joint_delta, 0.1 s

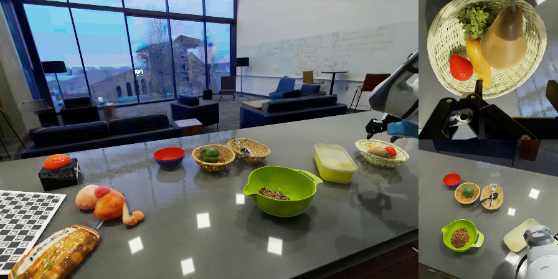R joints -49 5 23 -145 34 186 -22, 495 -315 108, 50 -30 -81, 63 77 10, 76. Camera 3 588 416, 89 -31 -35, -34 -94 -4

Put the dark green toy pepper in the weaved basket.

R482383499454423411595511
